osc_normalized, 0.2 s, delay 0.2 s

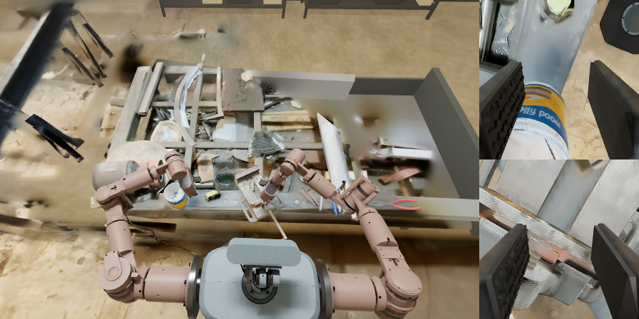R 474 -54 117, 11 20 -97, 86 -51 -1, 40. L 467 306 148, 4 -9 -99, -93 -36 0, 39. Camera -89 38 1318, 54 3 -84, 4 -100 -1

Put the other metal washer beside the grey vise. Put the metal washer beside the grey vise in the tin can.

[0.008, -0.213, -0.068, -0.066, 0.002, 0.302, 0.03, 0.011, -0.305, -0.157, 0.054, 0.026, 0.005, 0.03]
